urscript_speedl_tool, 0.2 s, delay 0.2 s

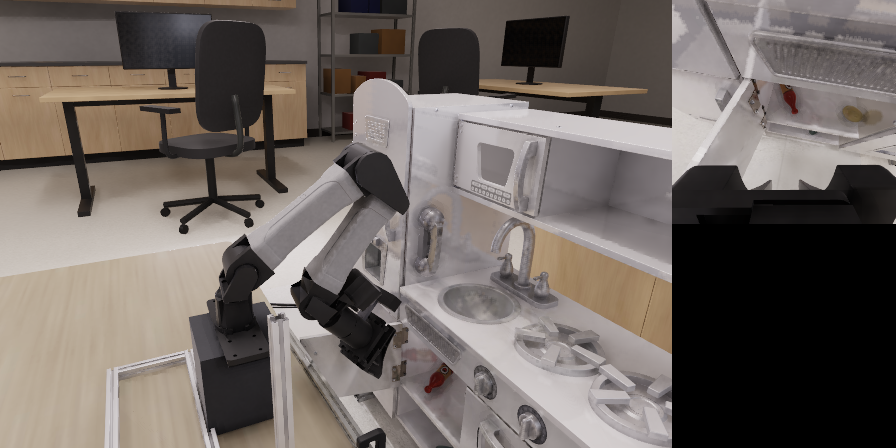R 74 615 789, 58 72 39, 58 -2 -82, 32. Camera 734, 0 35 94, 100 0 0

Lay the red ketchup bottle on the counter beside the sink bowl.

speedl(in_tool([-0.037, 0.047, 0.088, 0.45, 0.31, -0.44]), a=5)
rq_move(119)
